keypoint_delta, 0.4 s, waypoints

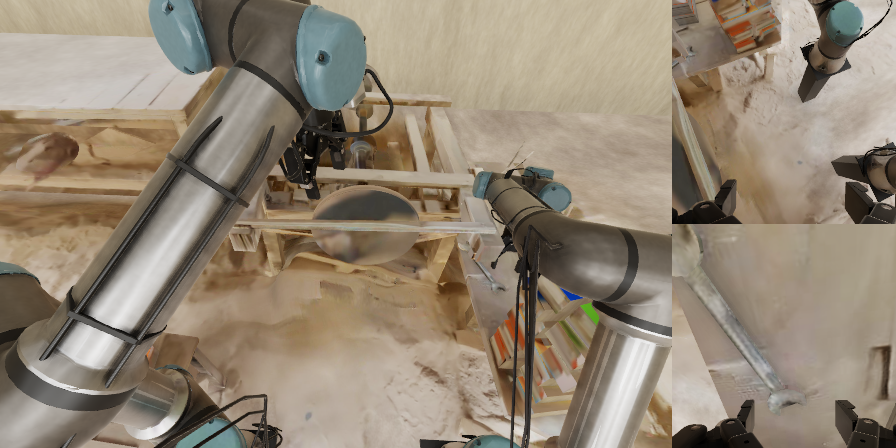R 551 835 589, -11 89 -45, 98 3 -18, 69. L -9 363 434, 21 97 -14, -46 -2 -89, 88. Camera 896, 1 73 68, 100 -1 0

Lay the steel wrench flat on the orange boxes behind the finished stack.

R475537502495499500504500498 L500500500500500500500500500
